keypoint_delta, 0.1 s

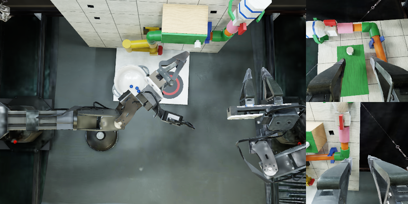R 237 592 123, -5 8 100, 100 -2 5, 25. L 70 618 165, 76 2 66, -2 100 -1, 42. Camera 949, -1 100 9, 100 1 0

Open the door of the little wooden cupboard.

R500500500495500500504500500 L503491503502493501499502501
